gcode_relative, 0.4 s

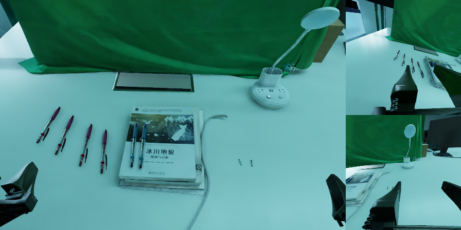R 182 -304 161, 97 -4 -23, -5 -100 -7, 100. L 174 319 167, 95 10 -30, 17 -96 21, 61. Camera 5 53 518, 68 -2 -73, 2 -100 4

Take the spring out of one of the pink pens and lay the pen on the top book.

T2 G91 G1 X-0.8 Y-0.4 Z1.1 A-1.4 B14.2 C-0.4 S58.5
